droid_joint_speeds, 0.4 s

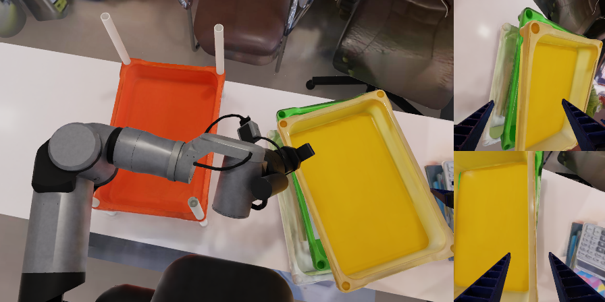R joints -33 -94 25 -71 -118 73 -130, 406 -482 275, 36 33 -87, 46 -88 -14, 59. L joints -95 34 -71 -105 64 70 -45, 394 -118 276, 42 -34 -84, 48 -70 52, 103. Camera 142 -21 1123, 29 5 -95, 18 -98 0

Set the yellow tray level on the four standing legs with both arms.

[0.00, 0.00, 0.00, 0.00, 0.00, 0.00, 0.00, 0.42, -0.49, -0.52, -0.35, 0.09, -0.15, 0.25, -0.53, 0.00]
